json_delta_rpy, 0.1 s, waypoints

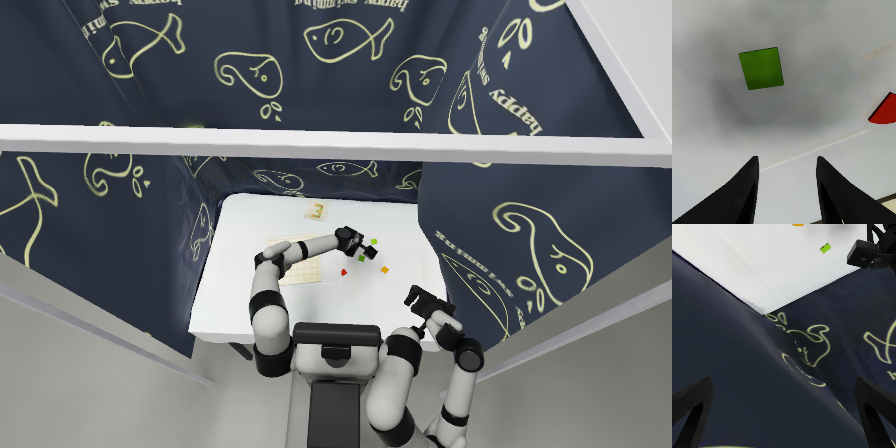R 195 -261 319, 75 -2 -66, 33 88 35, 89. L 478 -38 51, 6 2 -100, -86 52 -4, 36. Camera -189 -9 1337, 53 2 -85, 3 -100 -1

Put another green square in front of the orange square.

{"left": {"position": {"x": -2.1, "y": -38.9, "z": -11.4}, "rotation": {"roll": -1.5, "pitch": 1.8, "yaw": 7.8}, "grip": 0.41}}
